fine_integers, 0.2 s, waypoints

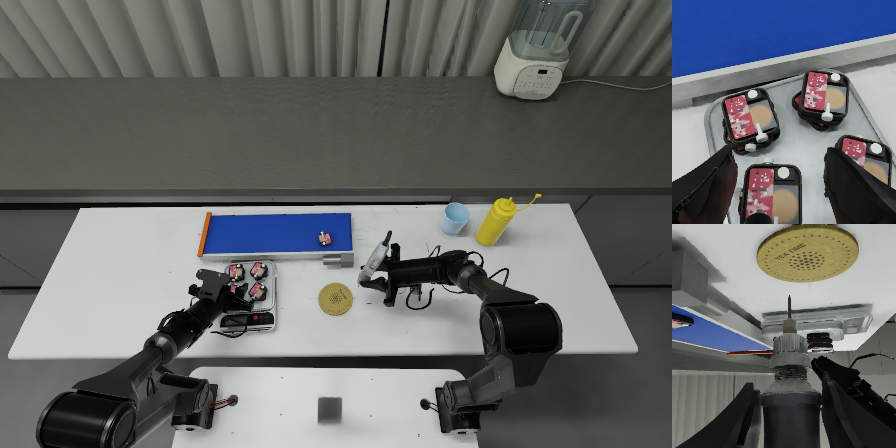R 267 -91 130, 15 84 -52, -98 18 0, 33. L 257 242 91, 74 -17 -65, -26 -97 -3, 49. Camera -133 -25 933, 57 1 -82, 1 -100 0
26728,-9124,12976,-14269,17125,8040,3274,25654,24162,9093,27629,-3799,12701,4950

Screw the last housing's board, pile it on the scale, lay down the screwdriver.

26701,-9109,12950,-14293,17105,8027,802,27933,20910,10410,27392,-3157,11869,5096
